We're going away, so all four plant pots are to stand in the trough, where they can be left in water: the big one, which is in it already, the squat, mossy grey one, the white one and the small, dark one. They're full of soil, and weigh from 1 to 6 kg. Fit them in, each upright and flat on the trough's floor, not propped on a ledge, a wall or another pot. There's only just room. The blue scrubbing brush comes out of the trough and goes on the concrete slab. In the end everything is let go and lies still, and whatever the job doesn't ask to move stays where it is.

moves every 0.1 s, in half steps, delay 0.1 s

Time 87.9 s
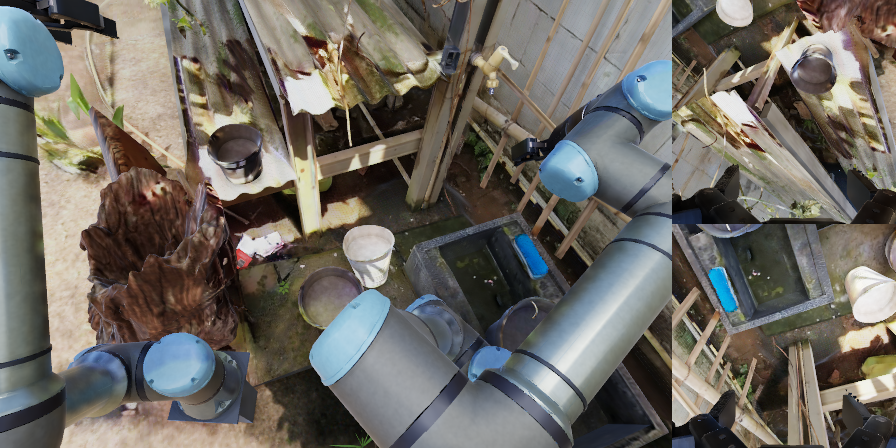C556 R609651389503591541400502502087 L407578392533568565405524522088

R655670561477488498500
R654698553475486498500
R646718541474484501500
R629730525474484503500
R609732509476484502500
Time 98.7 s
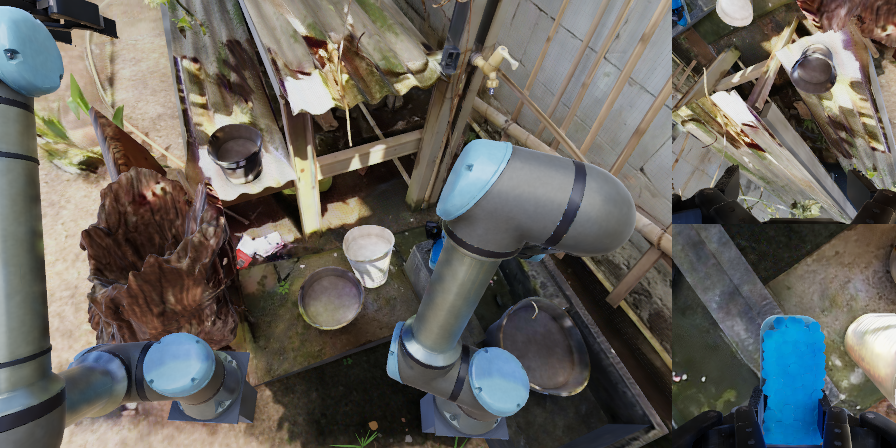C556 R573753394497600501406497534044 L407578392533568565405524522088

R403520445498530498490
R410518441500528498490
R421514445498526498490
R431514447500524498490
R442512452500522498490
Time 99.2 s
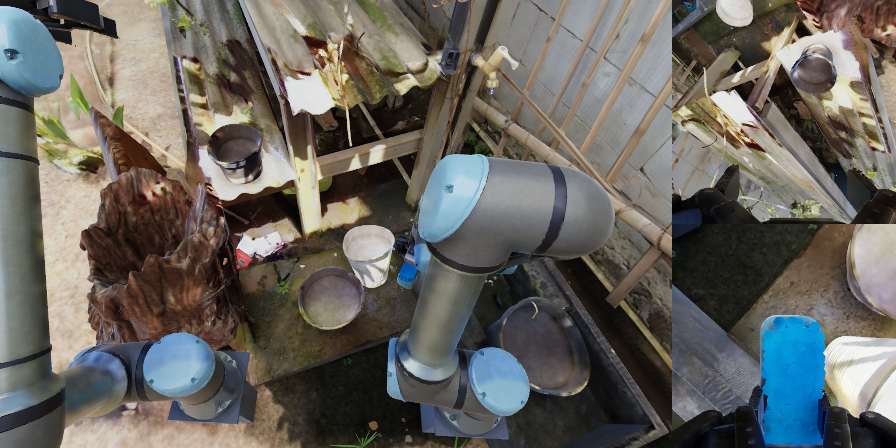C556 R553757381499600500415499553044 L407578392533568565405524522088

R451510456500518498490
R461506464500514498490
R473504472500510498490
R485502482500506500490
R495500493
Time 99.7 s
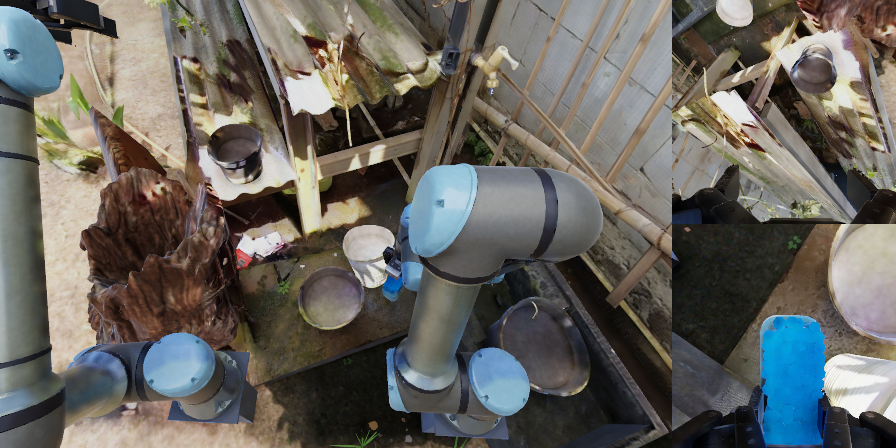C556 R545759373500600500422500562044 L407578392533568565405524522088

hold
hold
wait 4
R500512500
R500524500
R500534500
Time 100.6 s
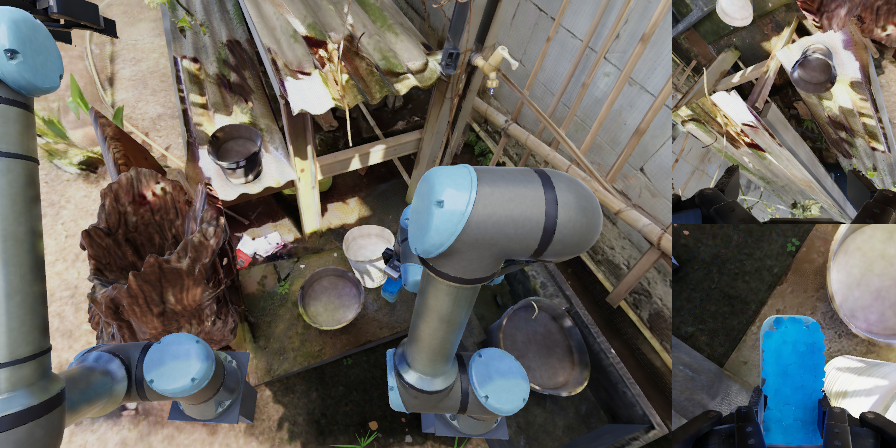C556 R545761374500600500422500562044 L407578392533568565405524522088

R500534498
R500534498
R500534498
R500532498
R500534498
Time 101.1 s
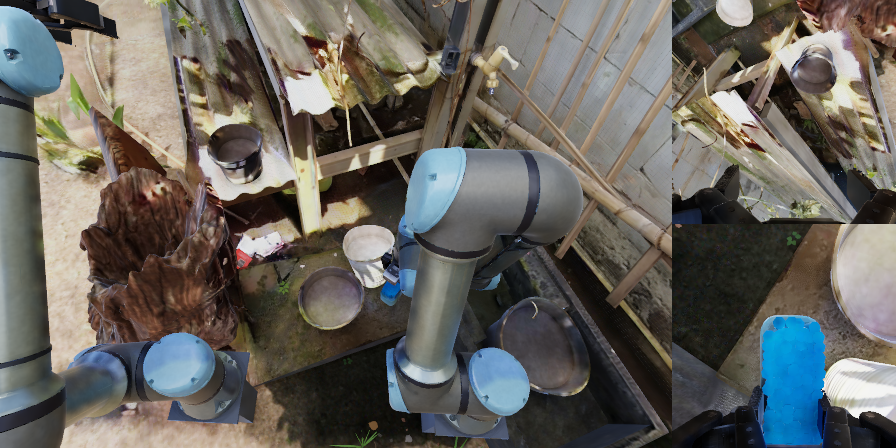C556 R545768374500600500422500562044 L407578392533568565405524522088

R500534498
R500536498
R500534500
R500534500
R500534500
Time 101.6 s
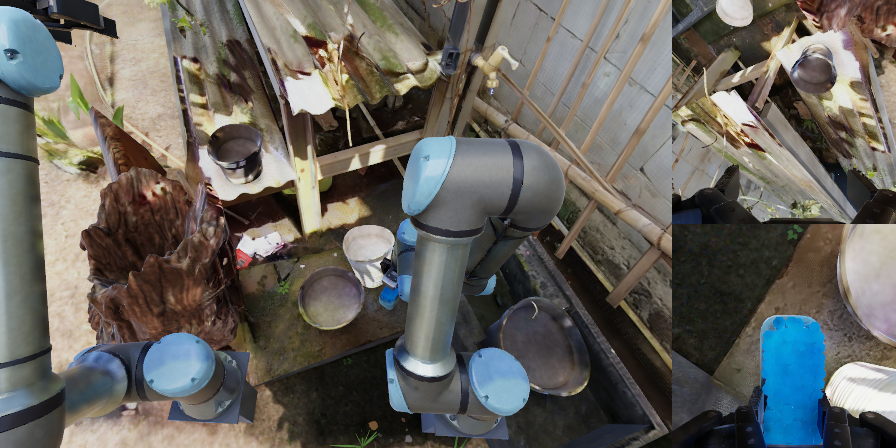C556 R545776373500600500422500562044 L407578392533568565405524522088

R500532500
R500532500
R500532500
R500534500
R500534500
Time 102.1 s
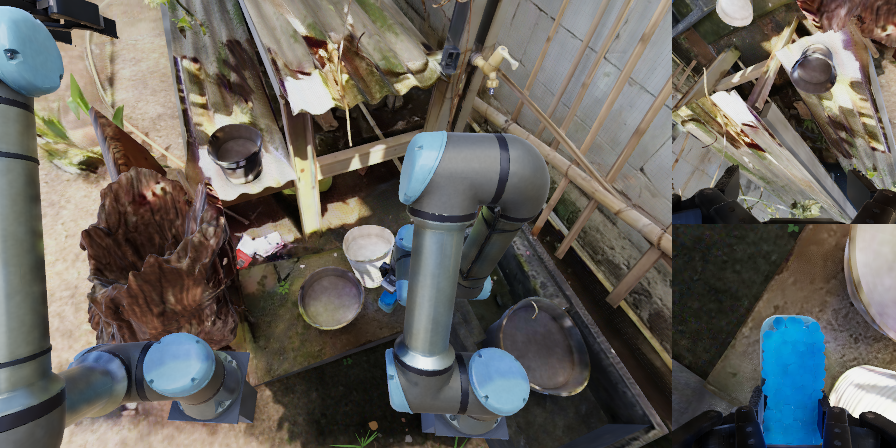C556 R545783373500600500422500562044 L407578392533568565405524522088

R500534500
R500536500
R500534500
R500532498
R500532498
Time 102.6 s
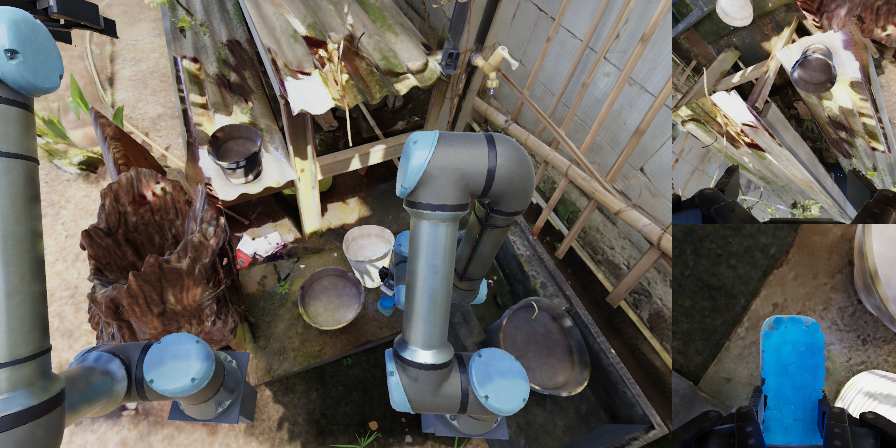C556 R545790374500600500422500562044 L407578392533568565405524522088

R500534498
R500536500
R500534500
R500532500
R500530498
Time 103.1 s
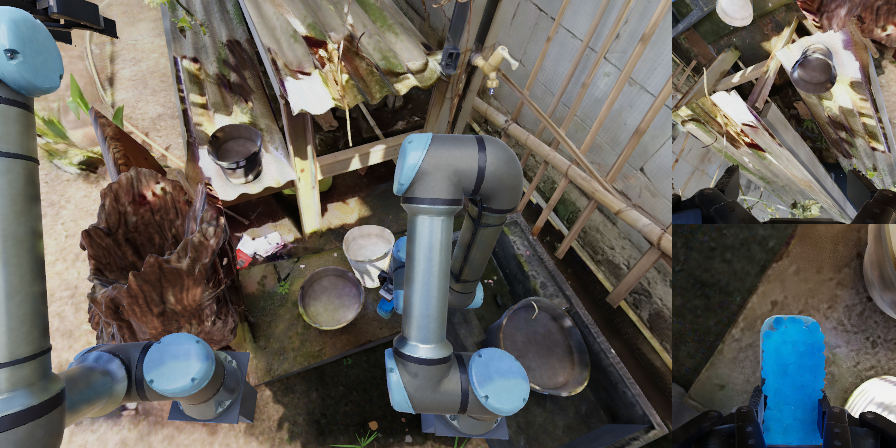C556 R545797374500600500422500562044 L407578392533568565405524522088

R500522498
R500520500
R500518500
R500522500
R500520498
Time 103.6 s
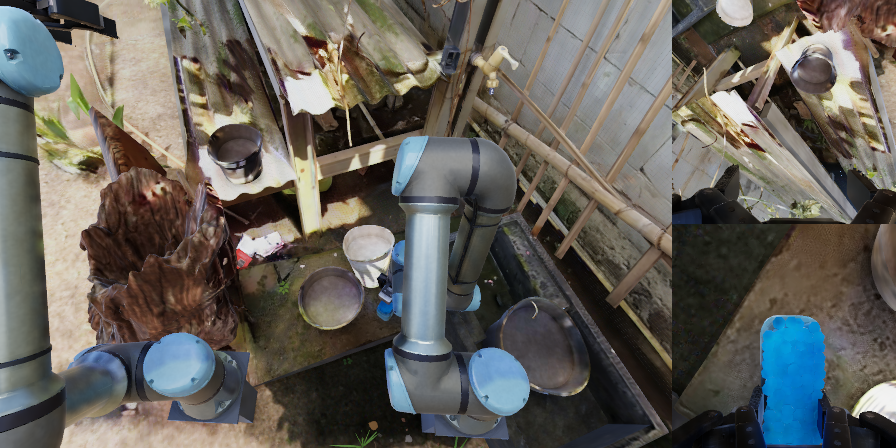C556 R545802373500600500422500562044 L407578392533568565405524522088

R500518500
R500516498
R500514500
R500514498
R500512500
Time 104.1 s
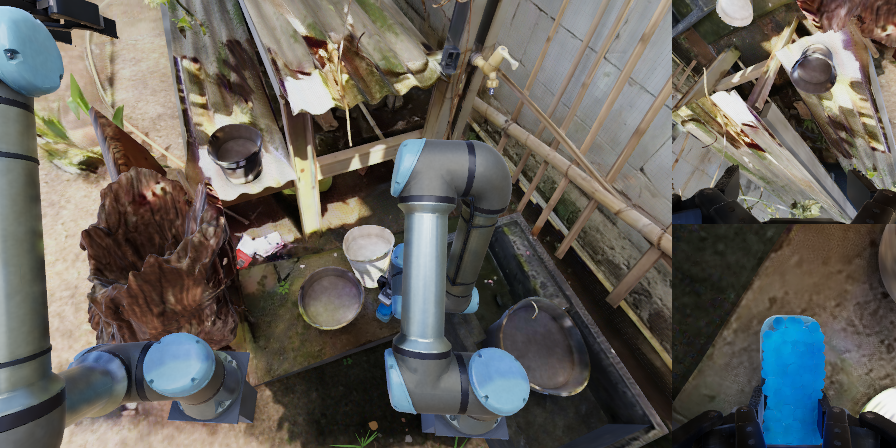C556 R545805374500600500422500562044 L407578392533568565405524522088

R500512498
R500510500
R500510498
R500508500
R500508498
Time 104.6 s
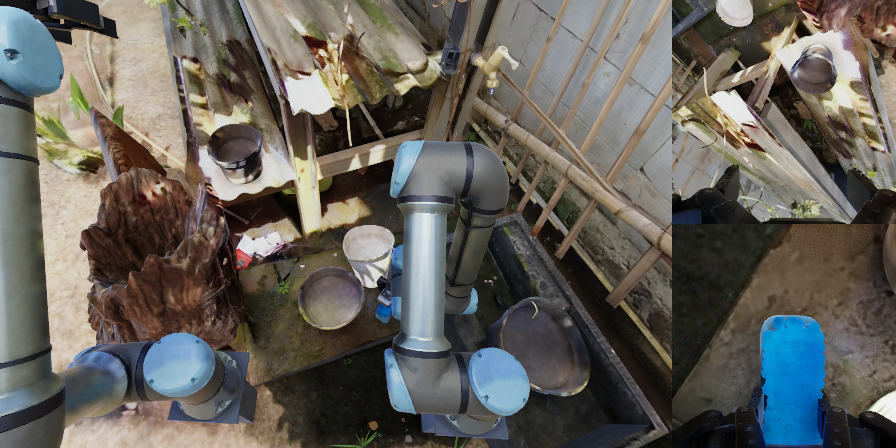C556 R545807373500600500422500562044 L407578392533568565405524522088

R500506500
R500506498
R500506500
R500508498
R500508500
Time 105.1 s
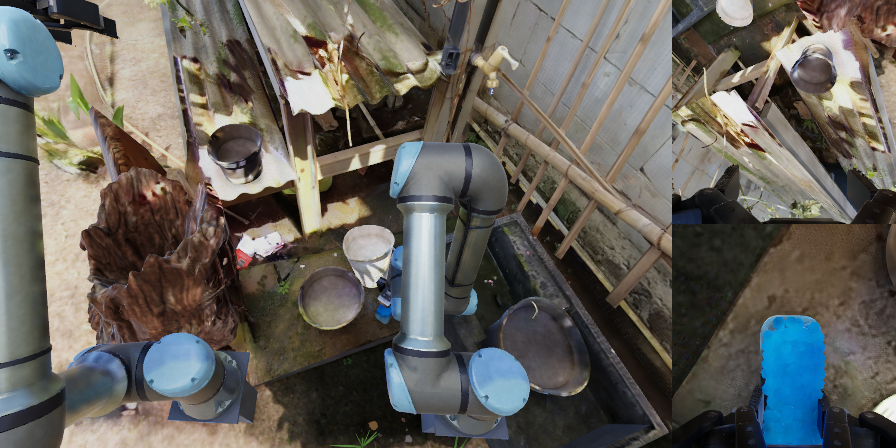C556 R545809374500600500422500562043 L407578392533568565405524522088

R500508498
R500506500
R500506498
R500506500
R500506498
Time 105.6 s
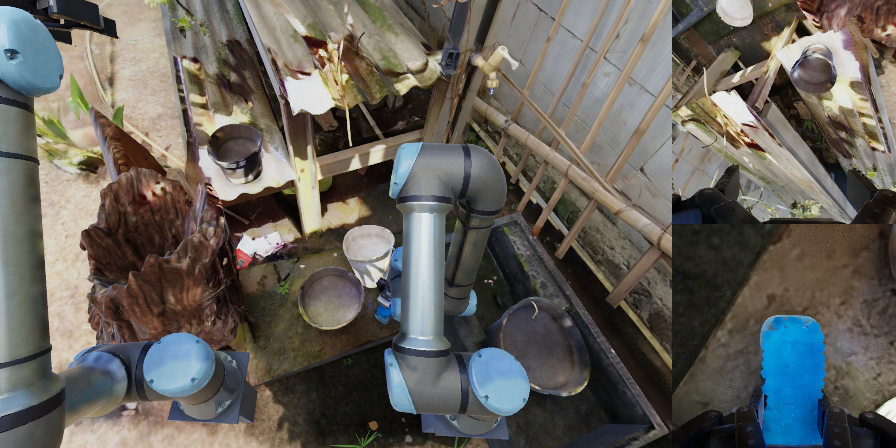C556 R545810373500600500422500562043 L407578392533568565405524522088

R500504500
hold
hold
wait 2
R500502498500500500527
R500502498500500500527
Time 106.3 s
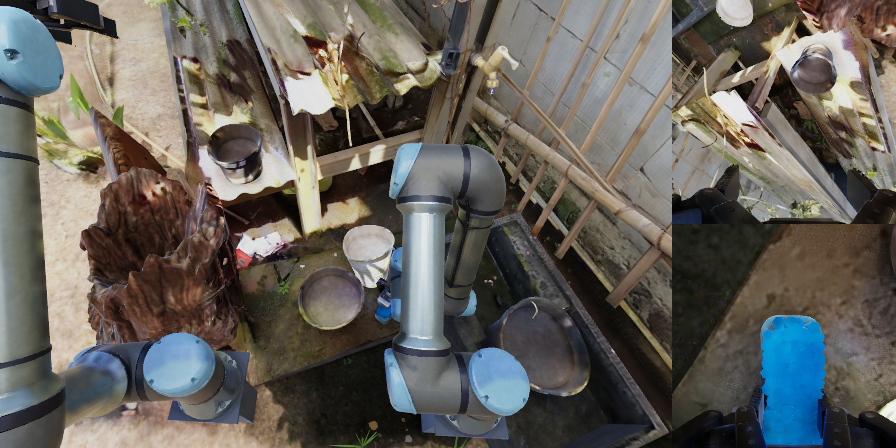C556 R545810373500600500422500562043 L407578392533568565405524522088

R500500500500500500527
R500500500500500500519
R500500500500500500507
hold
hold
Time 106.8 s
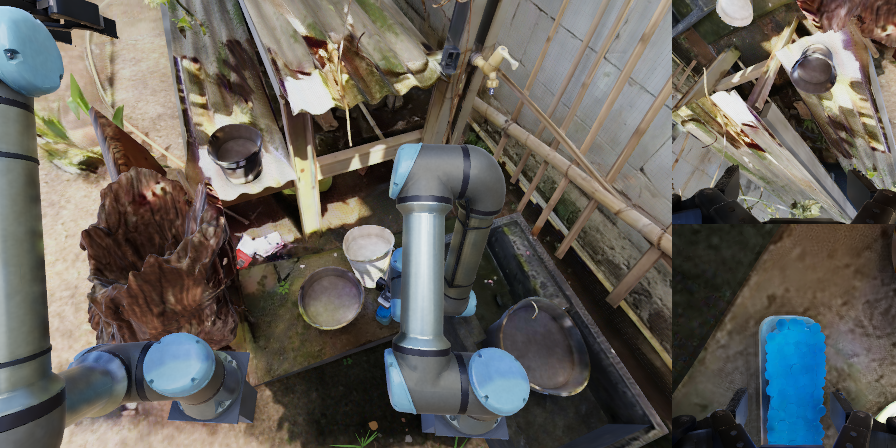C556 R545810373500600500422500562070 L407578392533568565405524522088

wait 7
R500482500
R500466500
R498440500
R498428500
R479410498502490502500
R461402497505478503500
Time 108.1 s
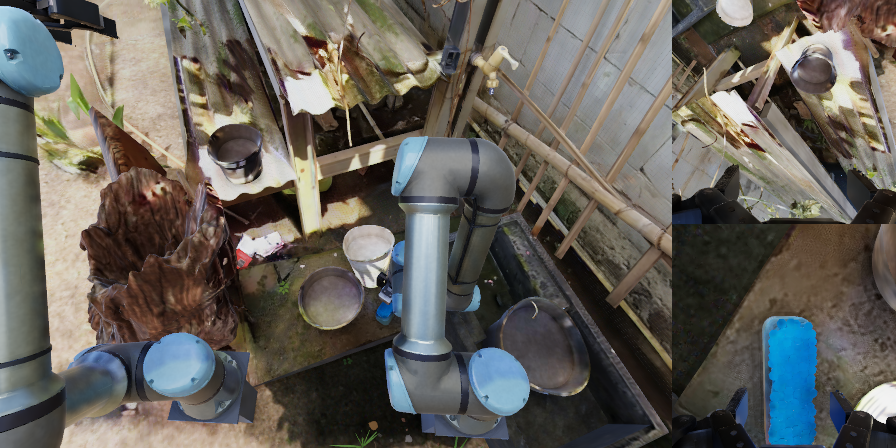C556 R545800373499600500422500562070 L407578392533568565405524522088

R449408497507466507500
R451422499508460509500
R455438496506458511500
R457444496506458511500
R458448495504458511500
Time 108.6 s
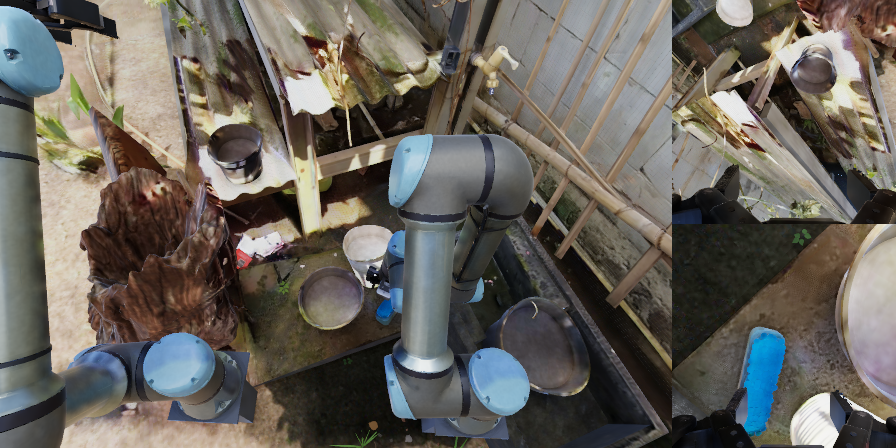C556 R534780373492600504407491536070 L407578392533568565405524522088

R458450495504458511500
R455456498504458511500
R453460496504458511500
R465478496501470508500
R477494498501484504500
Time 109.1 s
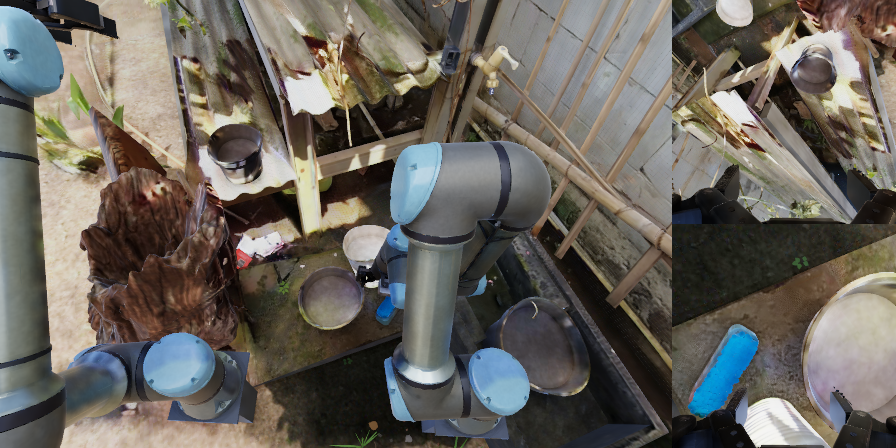C556 R524771372482598503402482504070 L407578392533568565405524522088

R488508500
R488508500500496502500
R490506500
R491506497500494502500
R492506499
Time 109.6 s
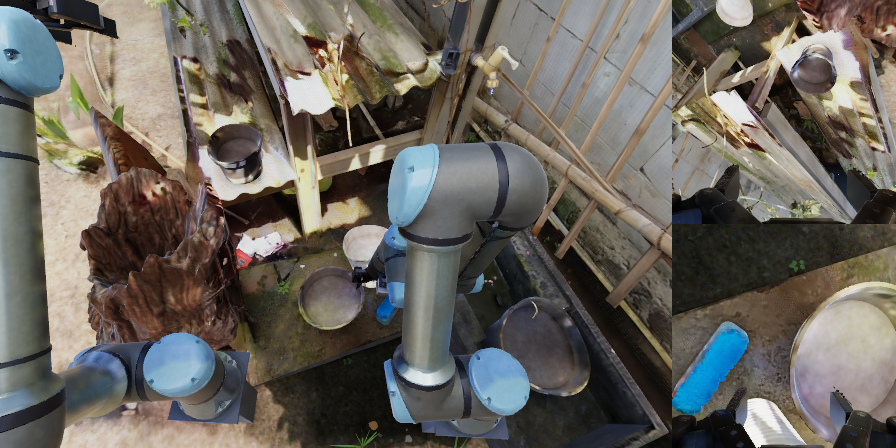C556 R522772372481598502402481502070 L407578392533568565405524522088

R491504497
R492504499
R494504499500498500500
R496504499
R496504499500496500500
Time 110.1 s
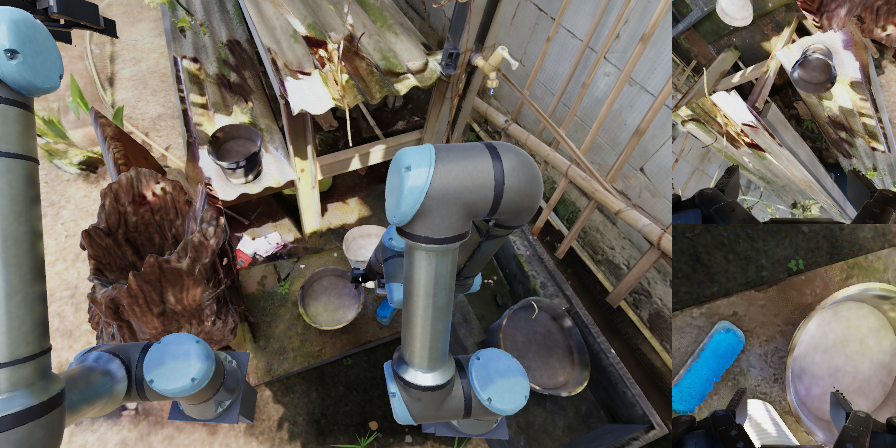C556 R521773372480598502402480500070 L407578392533568565405524522088

R493504497
R493504497
R494504499498498502500
R494504499
R494504499498496500500
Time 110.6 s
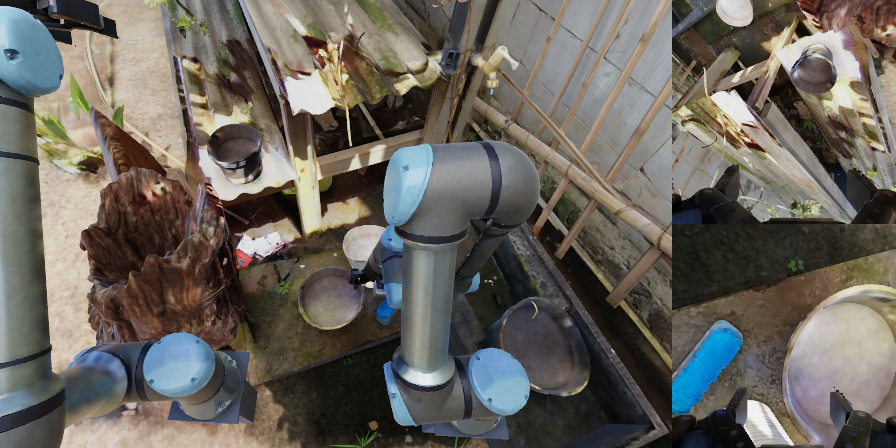C556 R520774372479598501402479498070 L407578392533568565405524522088

R495504497
R496504499
R496504499500498500500
hold
hold
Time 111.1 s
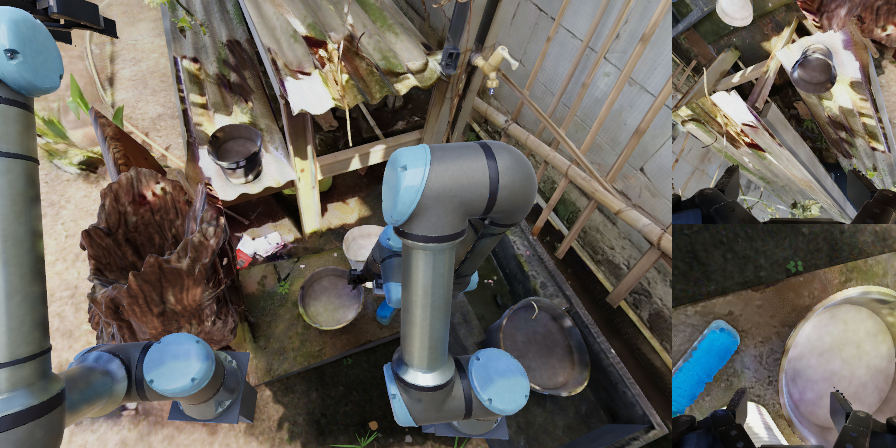C556 R519775372480598501402480496070 L407578392533568565405524522088

hold
hold
R499510492500504500474
R497520486500510500474
R496528480500514500476
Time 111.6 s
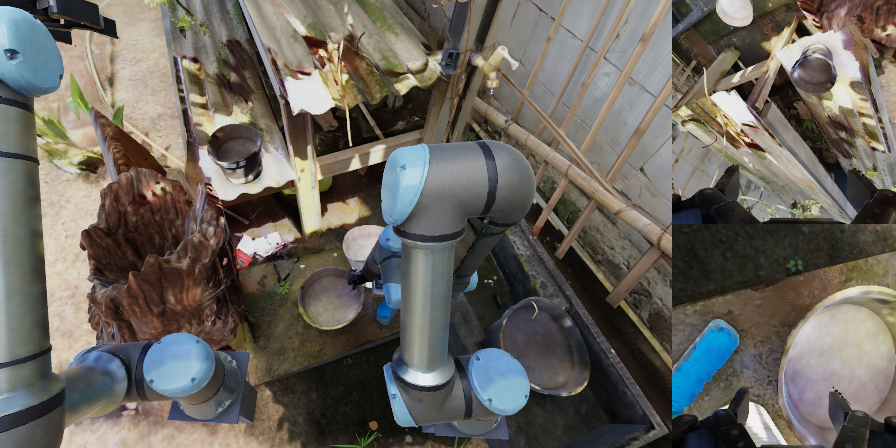C556 R518776371480598502402480498052 L407578392533568565405524522088

R497528482500514500492
R497526482500512500500
R497524484500512498500
R498518488500508498500
R499518494
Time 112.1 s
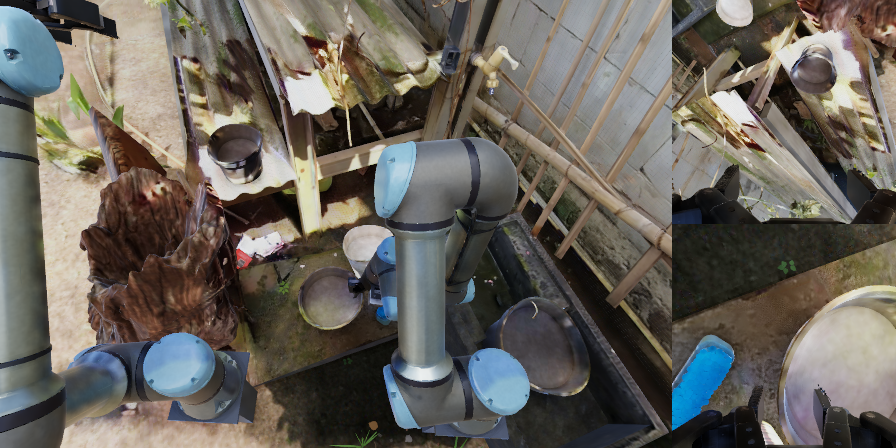C556 R517781368480598504402480507044 L407578392533568565405524522088

R498518498
R496520499500502500500
R496516501
R498516500
R498514500500502500500
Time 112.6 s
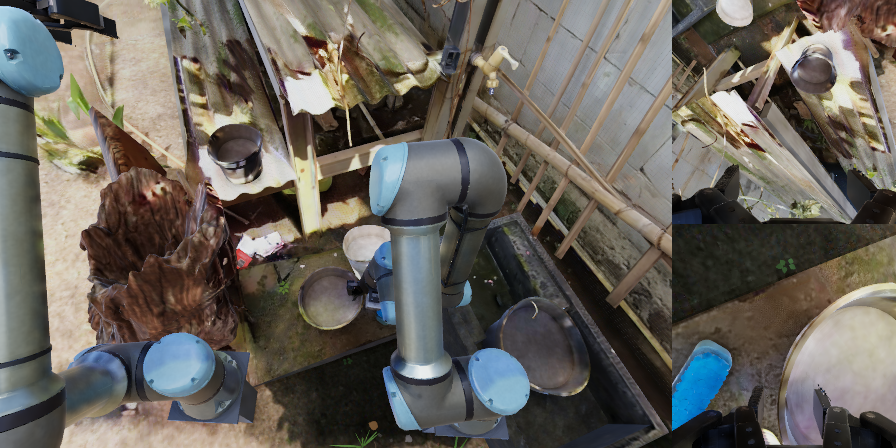C556 R517786368480598504402480509044 L407578392533568565405524522088

R498514500
R498510500
R498510500
R500508498500502500500
R500508500
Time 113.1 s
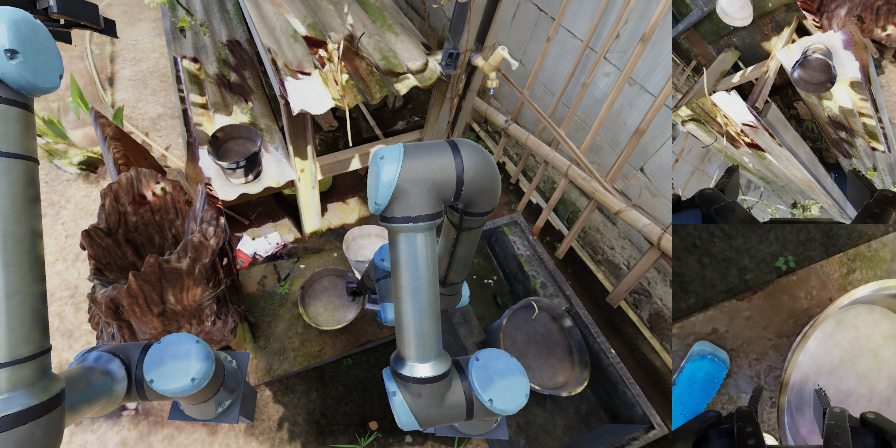C556 R516788368480598504402480510044 L407578392533568565405524522088

R500508500
R498508500
R498506500
R498506500
R500506500
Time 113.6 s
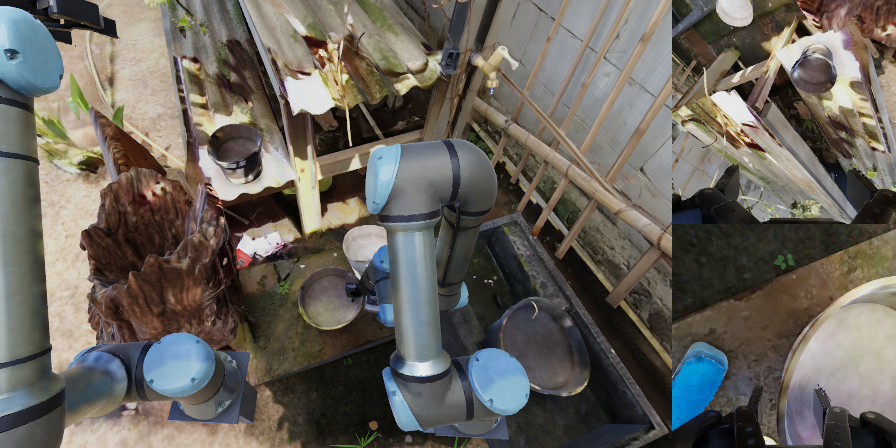C556 R516790368480598504403480510044 L407578392533568565405524522088

R500506500500502500500
R500504500
R500506500
R500506500
R500506500
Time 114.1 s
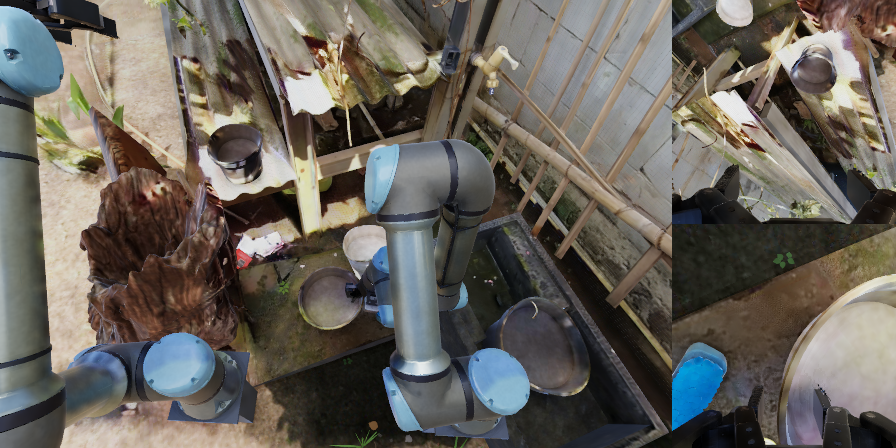C556 R516791368480598505403480511044 L407578392533568565405524522088

R498504500
R498506498
R500504498
hold
hold
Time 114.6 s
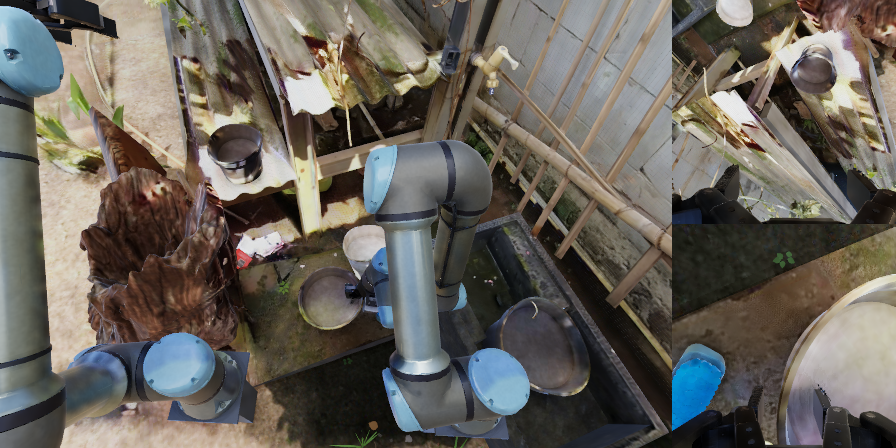C556 R516792368480598505403480511044 L407578392533568565405524522088

hold
R500500500500502498460
R500500502500502498460
R500500502500502500460
R500498502500500500474
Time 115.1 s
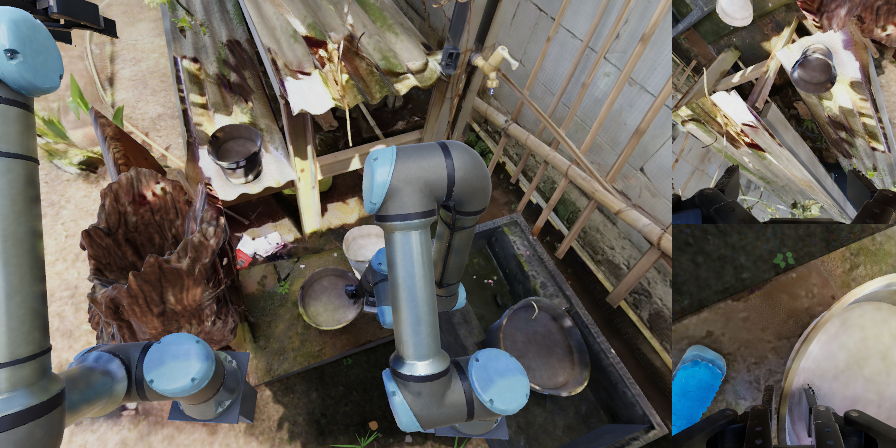C556 R516792368481598504403481512011 L407578392533568565405524522088

R500498500500500500490
R500500500500500500493
R500500500500500500493
R500500500500500500493
hold
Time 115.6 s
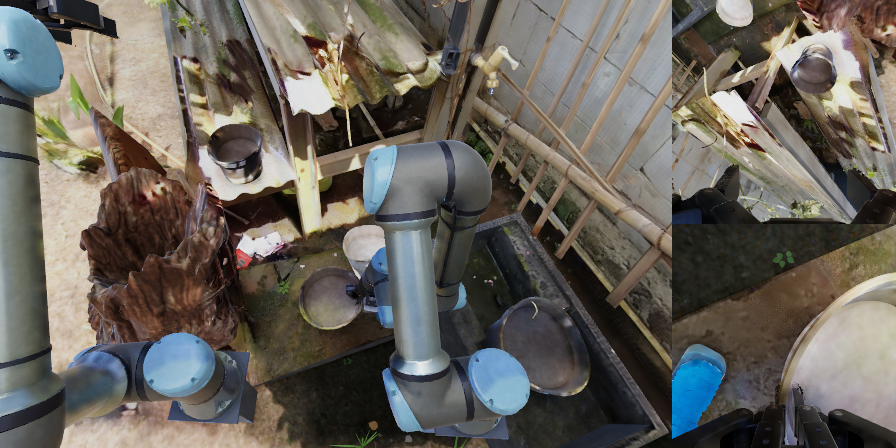C556 R516792368481598504403480512008 L407578392533568565405524522088

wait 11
R500494500
R500490500500500498492
R500484500499500492493
R500482502498500488493
R501476504499500484493
R501472504499500484493
R500466502498500480493
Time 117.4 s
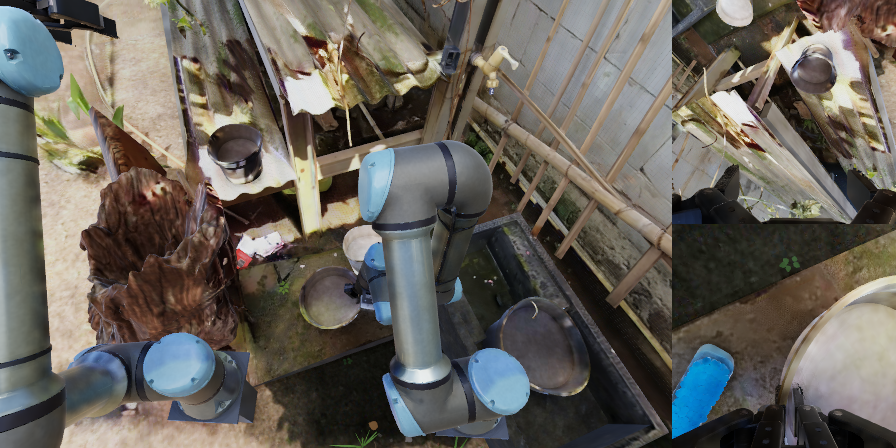C556 R516788368490600503401490512008 L407578392533568565405524522088

R500464502498500478492
R501462504500502476492
R501462504500502476492
R499462504499500482492
R499462504500500490492
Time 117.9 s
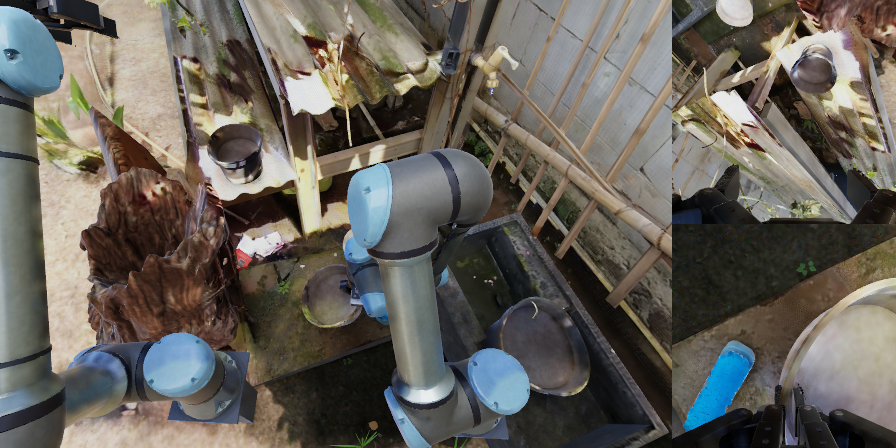C556 R517780367509600500401509512009 L407578392533568565405524522088

R499462504
R499460504
R498462502
R499462504
R498462502
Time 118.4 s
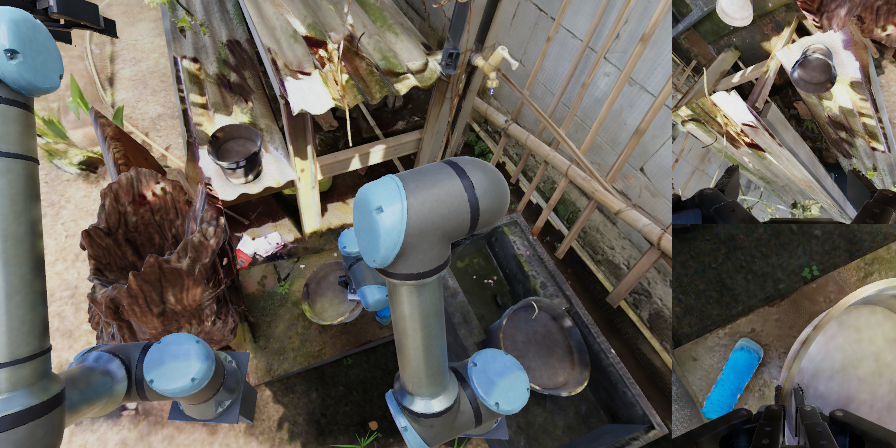C556 R517771368510599501401510513009 L407578392533568565405524522088

R498462502
R498462502
R499462504
R501460504
R501462504
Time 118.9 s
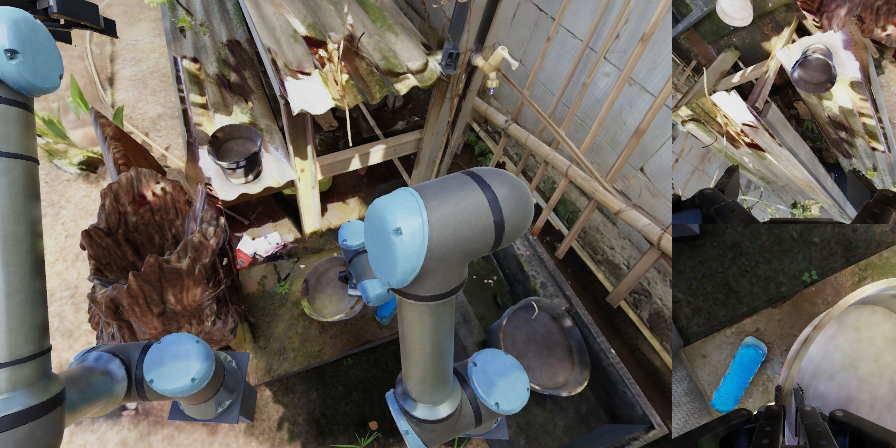C556 R517763367510599501401510513009 L407578392533568565405524522088

R501462504
R501462504
R503460506
R503460508
R505462507
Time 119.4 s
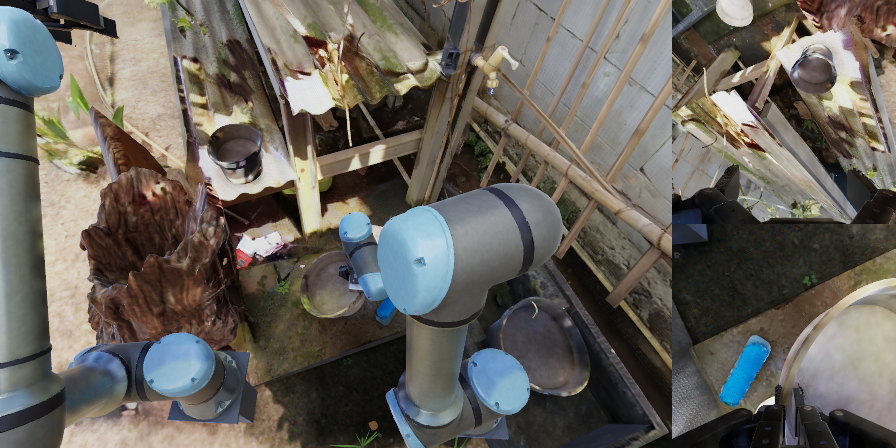C556 R517756367510599501401510513009 L407578392533568565405524522088

R505462507
R507462505
R509462504500502500492
R511462504
R511464506500504500492
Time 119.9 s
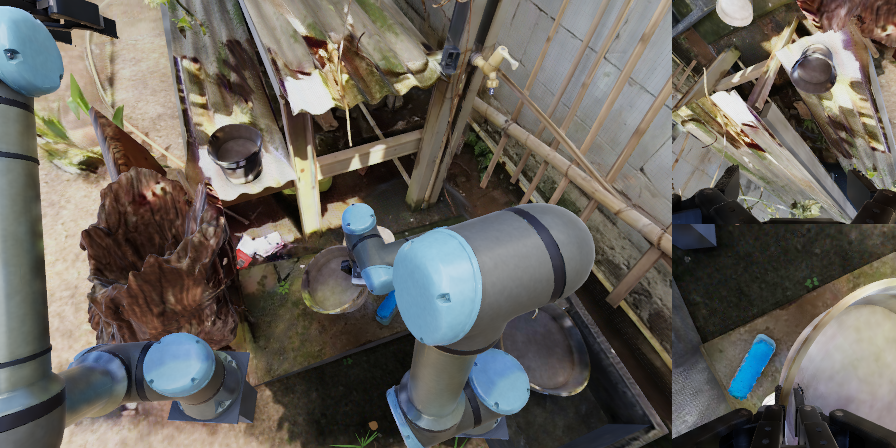C556 R519747367510599500401510513009 L407578392533568565405524522088

R513464506
R513464506502504500492
R517464503502504500492
R517466503502506502492
R521466504502506502492
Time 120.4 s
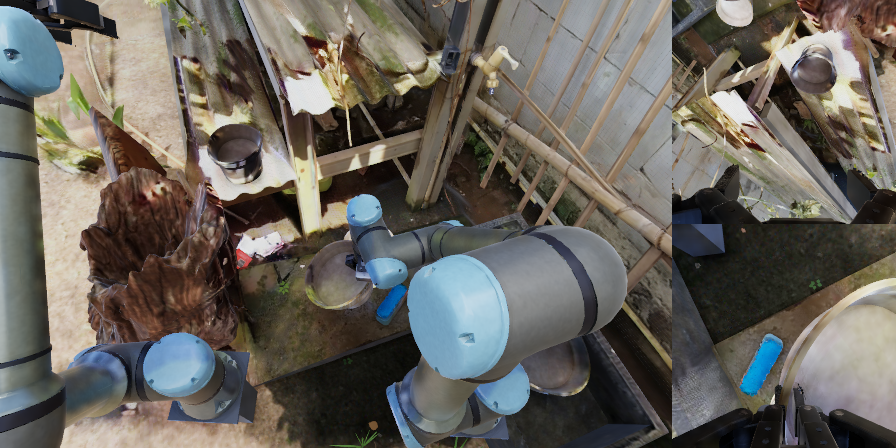C556 R522739367511599500402510516009 L407578392533568565405524522088

R521468502500506502492
R514480501
R505490503
R497498505
R499498504
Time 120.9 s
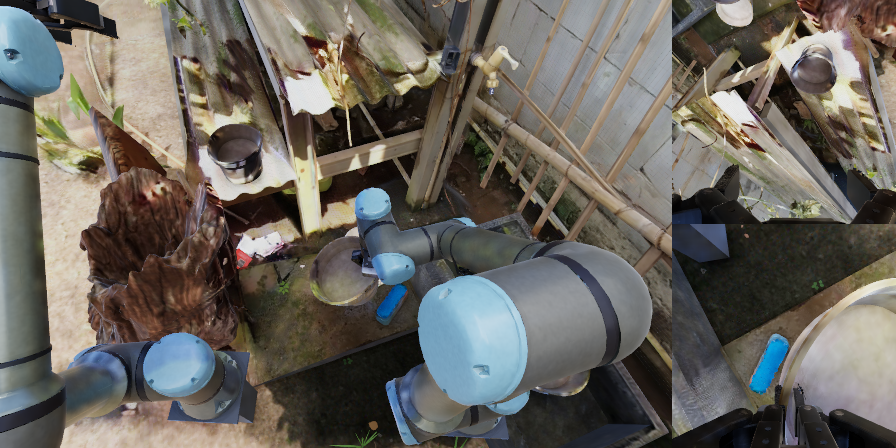C556 R525735367510600499402510519009 L407578392533568565405524522088

R499498504
R499498504
R499498504
R499498504
R503494504
R505492503502502500492
R511486502
R514486499500504500492
R518482499500506500492
R520482498500508500492
R526482497500510500492
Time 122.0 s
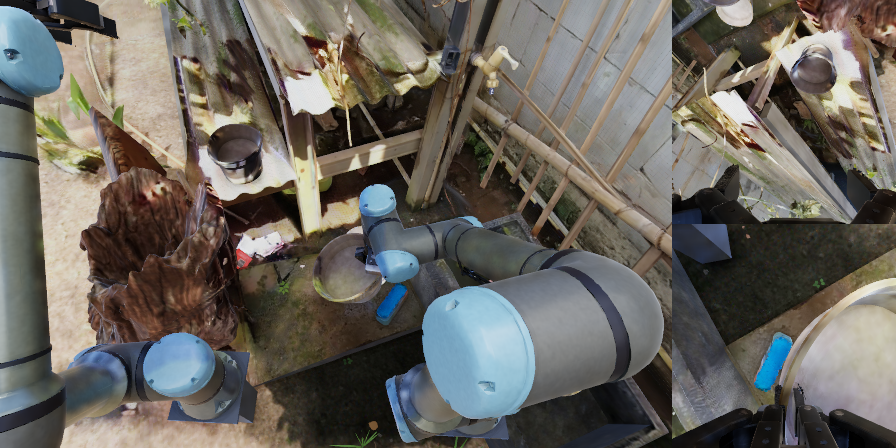C556 R528732367510599500403510522009 L407578392533568565405524522088

R530482497500510500492
R531482494500510500492
R530484495500510500492
R530486495500512500492
R530486497500512500492
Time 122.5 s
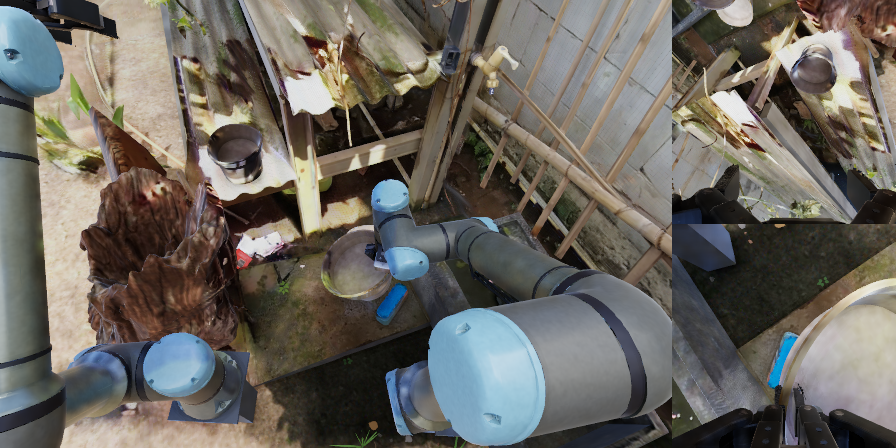C556 R535728366510599499405510530009 L407578392533568565405524522088

R520490496500508500492
R522494496500508500492
R523496494500510500492
R533494494500516500492
R531494494500516500492
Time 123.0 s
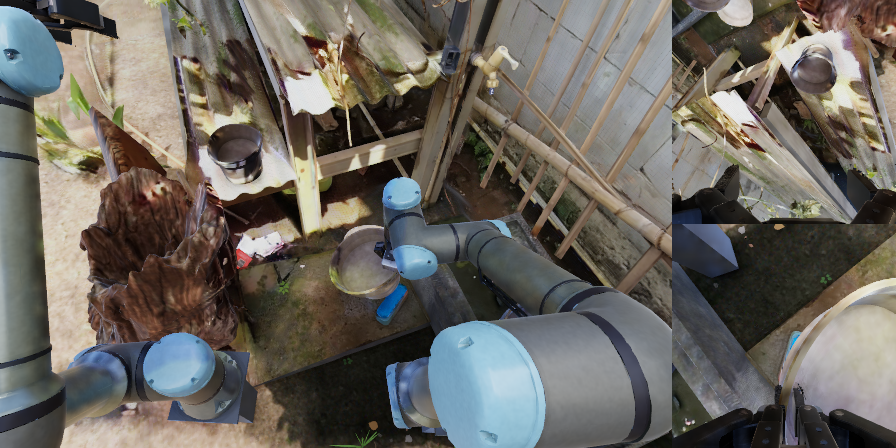C556 R540726365510599498408510537009 L407578392533568565405524522088

R531494494500516500492
R531494494500514500492
R524494496500510500492
R525498493500512500492
R525498493500514500492
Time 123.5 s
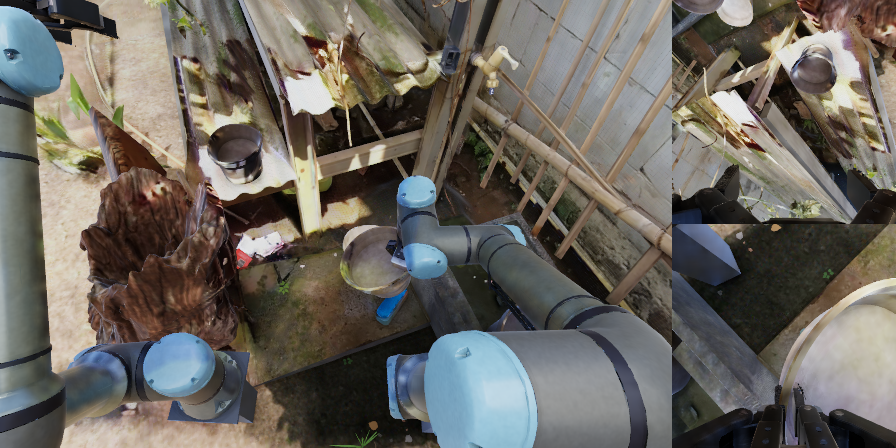C556 R546725364510599497412510546009 L407578392533568565405524522088

R533500492500520500492
R531500494502518500492
R533500492500518500492
R524500496500512500492
R524500496500514500492
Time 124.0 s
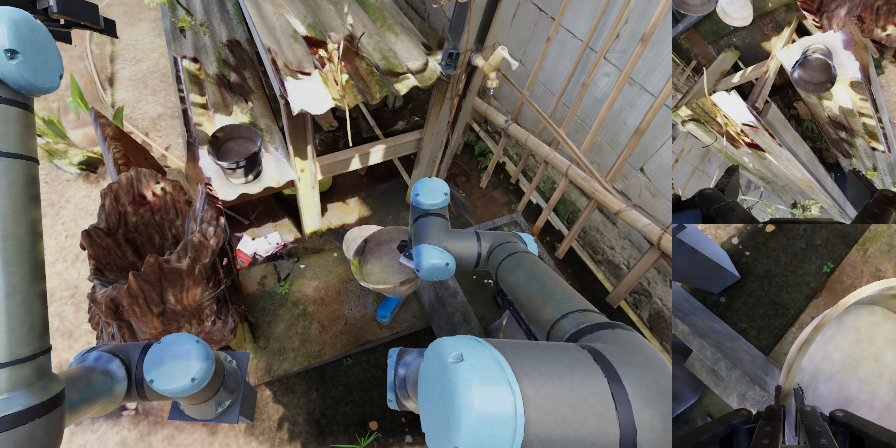C556 R554725362509599495419510558009 L407578392533568565405524522088

R524500496502516500492
R533500492502522500492
R533500494500522500492
R527502493498516500492
R526502495500516500492
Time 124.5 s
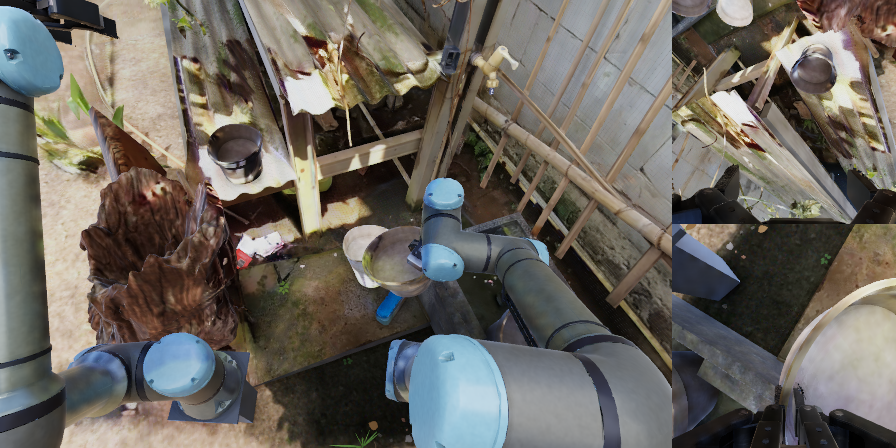C556 R560725361509599494428510569009 L407578392533568565405524522088

R528502495500520500492
R533502494500524500492
R531500494500524500492
R531500494500524500492
R531502494500526500492
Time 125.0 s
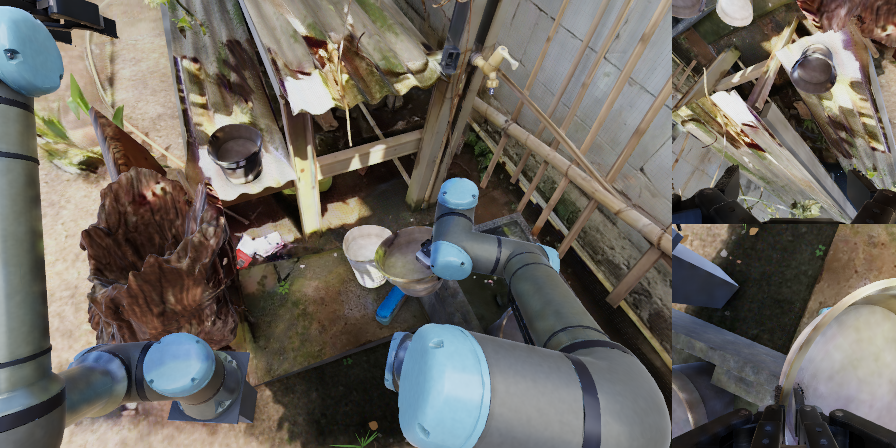C556 R566726360508599493440510580009 L407578392533568565405524522088

R534502496500526500492
R528502495500522500492
R528502497500522500492
R530502497500522500492
R534502498500526500492
